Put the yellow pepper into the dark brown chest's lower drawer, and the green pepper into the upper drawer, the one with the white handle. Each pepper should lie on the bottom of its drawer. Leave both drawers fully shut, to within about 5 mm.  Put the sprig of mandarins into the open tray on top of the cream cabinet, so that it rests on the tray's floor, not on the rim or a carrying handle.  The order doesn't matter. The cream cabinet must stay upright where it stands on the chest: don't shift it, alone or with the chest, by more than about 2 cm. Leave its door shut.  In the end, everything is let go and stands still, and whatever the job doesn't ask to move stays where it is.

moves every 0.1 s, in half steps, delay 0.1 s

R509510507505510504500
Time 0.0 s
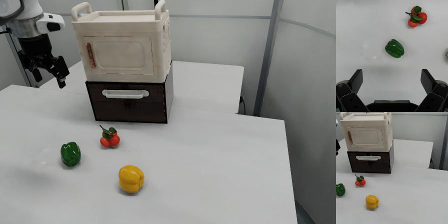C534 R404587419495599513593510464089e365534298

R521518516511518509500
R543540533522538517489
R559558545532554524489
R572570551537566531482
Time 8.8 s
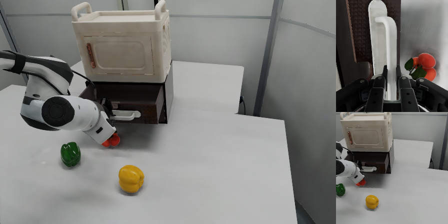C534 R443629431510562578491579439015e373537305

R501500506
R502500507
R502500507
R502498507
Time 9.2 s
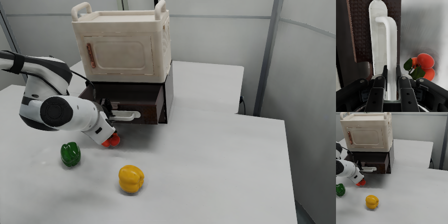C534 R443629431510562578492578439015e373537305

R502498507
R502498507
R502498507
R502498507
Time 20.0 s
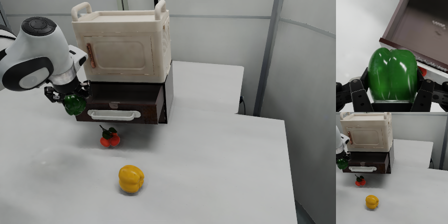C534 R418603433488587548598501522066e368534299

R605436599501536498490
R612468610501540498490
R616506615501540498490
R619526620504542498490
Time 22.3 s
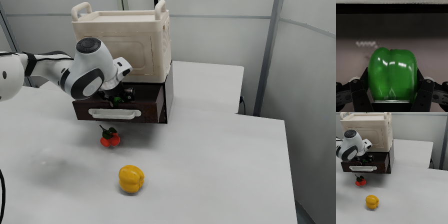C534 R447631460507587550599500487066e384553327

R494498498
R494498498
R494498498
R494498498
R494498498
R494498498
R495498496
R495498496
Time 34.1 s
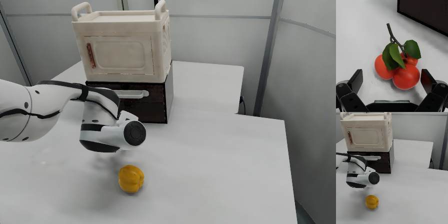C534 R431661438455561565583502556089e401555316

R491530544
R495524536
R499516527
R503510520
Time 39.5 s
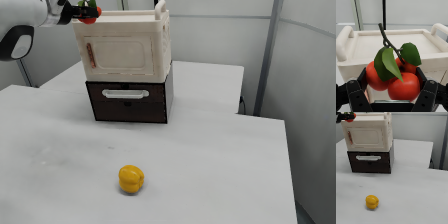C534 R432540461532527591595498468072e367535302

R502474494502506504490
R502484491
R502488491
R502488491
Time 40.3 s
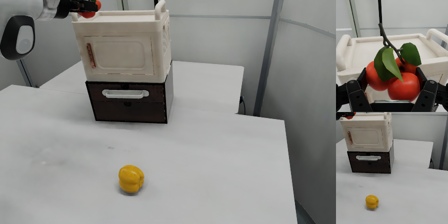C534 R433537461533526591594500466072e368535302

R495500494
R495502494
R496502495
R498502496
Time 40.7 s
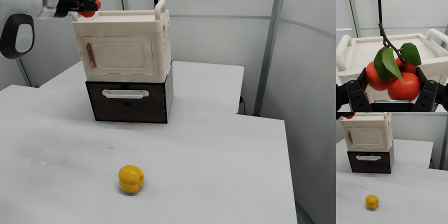C534 R433537461533527591594500466072e368535302

R500504497
R500504497
R500504497
R500504497
R500504497
hold
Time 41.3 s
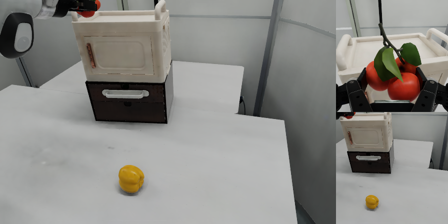C534 R433537460533527590594500466072e367535301

hold
hold
hold
hold
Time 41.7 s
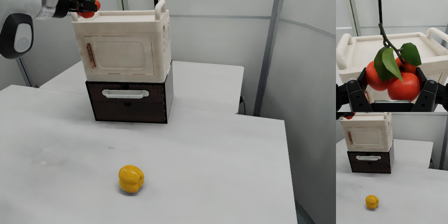C534 R432538460533528590594499466072e367535301

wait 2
R502500514
R505502526
R509504557
R512506585
R516508613
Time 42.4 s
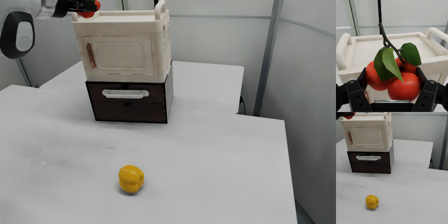C534 R433538464534528590594499465072e370537305

R519508629
R522506636
R520504637
R521502633
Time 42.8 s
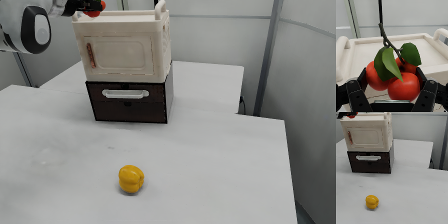C534 R434540477533529590594500466072e374542315

R521504627
R519508613
R518514605
R516522588
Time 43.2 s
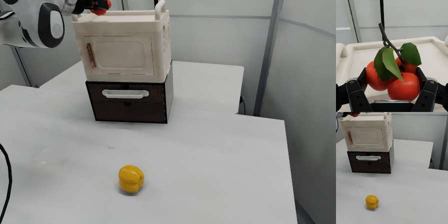C534 R436542490532530590594500466072e378551328

R513526575
R512532560
R509536547
R508536539
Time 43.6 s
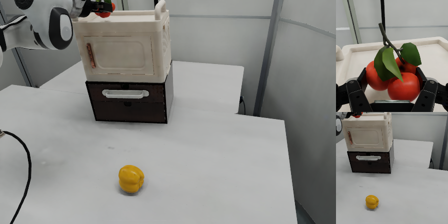C534 R437547497532529590594500466072e380558335

R506534532
R504524528
R502518524
R501510521
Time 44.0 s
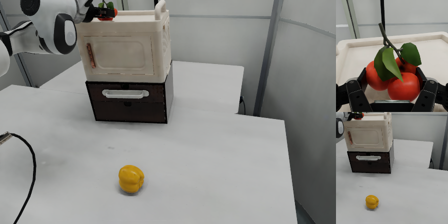C534 R438552499532530590594500466072e381561337

R501506518
R501502518
R502502517
R502502517
R501504518
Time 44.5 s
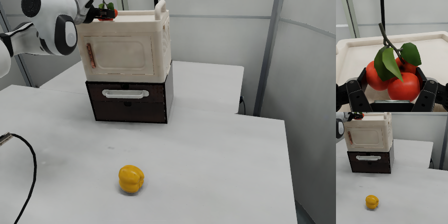C534 R438552499532530590594500466072e381562338

R502504517
R500502513
R502500507
R502496501
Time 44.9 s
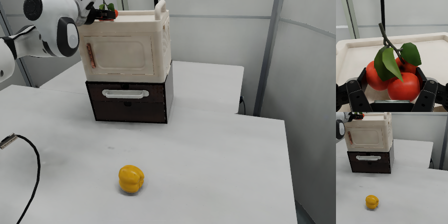C534 R438553502533528590594500466072e381564339

R501496498
R500496497
hold
R500504497
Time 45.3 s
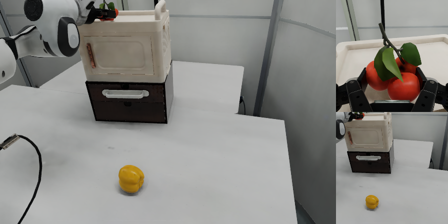C534 R438552502533527591594500466072e381565340

R500504497
R500504497
R500504497
R500504497
R500504497
R500504497499500502518
R500504497499500502518
R500504497499500502518
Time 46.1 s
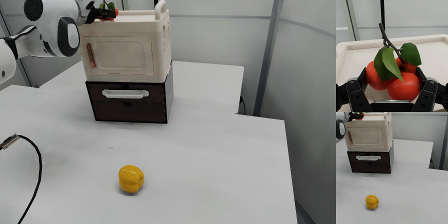C534 R438552502533527591594500466077e381565340

R500502497499500502512
hold
hold
hold
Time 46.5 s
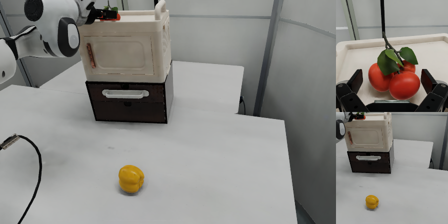C534 R438552502533527590594500466089e381565340

hold
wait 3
R496492489
R493484482
R487470465
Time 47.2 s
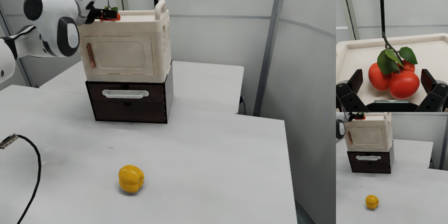C534 R438551500533528590594500466089e381562338

R482460451
R476460433
R470464421
R464476409
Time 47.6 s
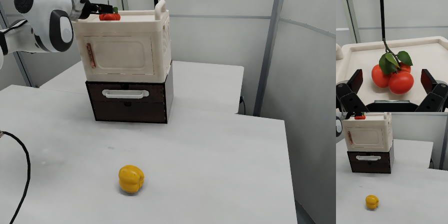C534 R435544492533528590594500465089e378553330

R460486398
R456494390
R454496383
R459504393
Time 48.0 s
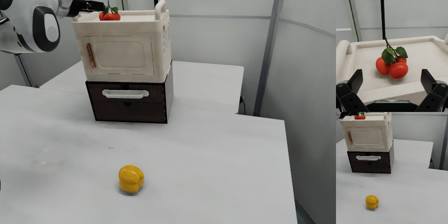C534 R430542478533528590594500465089e373543317

R463510403
R470516424500498503500
R476520443502498504500
R483522459503496512500
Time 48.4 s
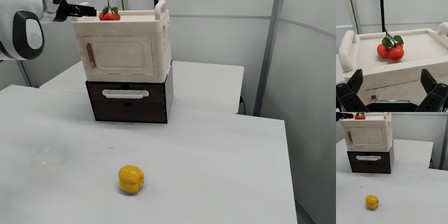C534 R427545467533530590594503465089e369537306

R489520469503494520500
R494522478503494525500
R499522482502494527500
R504528485501494531500
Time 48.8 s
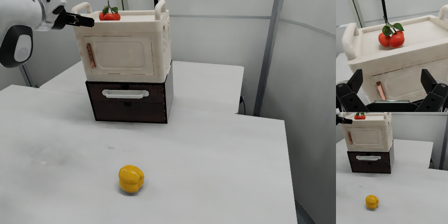C534 R426551462526535590592518467089e366535302

R509534489502494534500
R516546489503494542500
R520556490502492550500
R524572488504492561500
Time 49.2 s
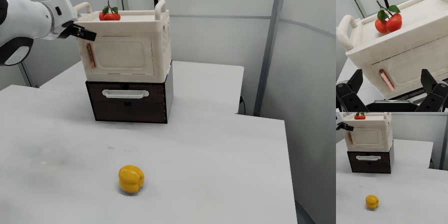C534 R426559460515540590587537468089e366535301

R529582489503490571500
R531592489504490576500
R537598491504492579500
R542606497505492582500
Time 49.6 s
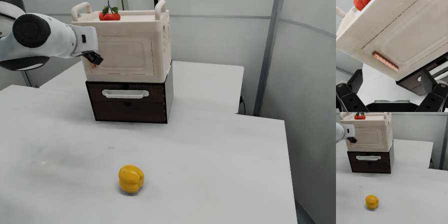C534 R428577455491543590563573472089e371535302

R546614503505494582500
R553628510507512566495
R558640517506528550495
R551654522506540538490
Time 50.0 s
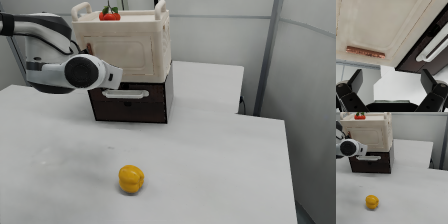C534 R433595453480537591535589472084e377538305

R552662525504544528494
R553670523502548524490
R554676524500548523494
R556670523498546522491
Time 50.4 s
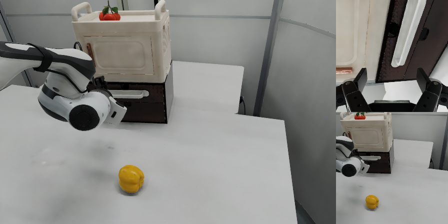C534 R438623453497532595510594468073e384543312

R556664523497542520500
R552628525496534515495
R549598525497526508500
R540558526496518502500
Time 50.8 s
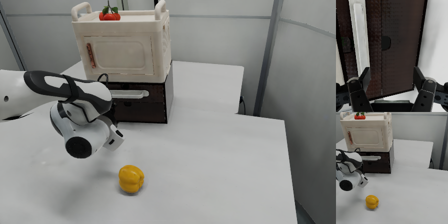C534 R442641453508533594496594467068e389549317

R532532524496512499500
R526516522497508498500
R523512520497506498500
R522514517497506498500
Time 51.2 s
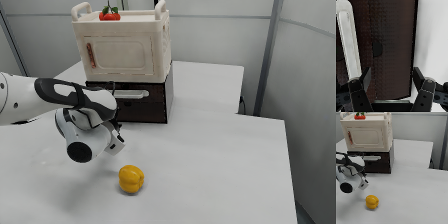C534 R443642454510533594495594468068e391551320

R522516517495506496500
R518514516497504498500
R513510515
R510504510
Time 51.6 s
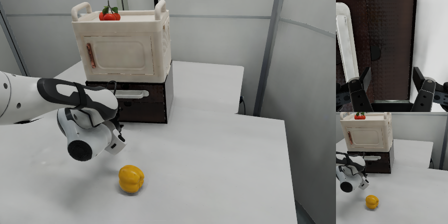C534 R445644456512534593495594466068e391552321

R506500505
R503496500
R500496497
R498496496
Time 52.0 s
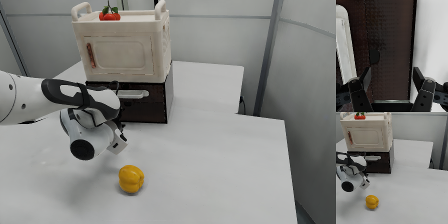C534 R446644457512534593495594466068e392553322

R497496498
R497496498
R497496498
R497496498
R497496498
R497498498
R498498496
R498502509
R500506520
R505516549
R511528574
R516538591
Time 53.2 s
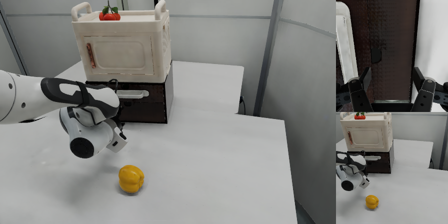C534 R445644460512534593496594466068e392555324

R519548596
R522548586
R524544574
R525538562
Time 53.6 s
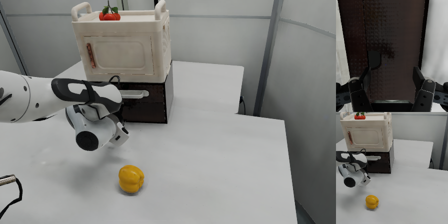C534 R446648472512534593496594466068e394563332

R525532552
R521526542
R518522532
R512524524
